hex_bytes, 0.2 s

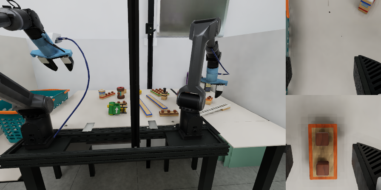R 415 262 821, 17 96 24, 82 0 -57, 58. L -387 83 681, 1 75 66, 100 -1 -1, 59. Camera 318, 0 31 95, 100 0 0

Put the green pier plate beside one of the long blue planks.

7EB7FF8358008008006068008008008008008005EA
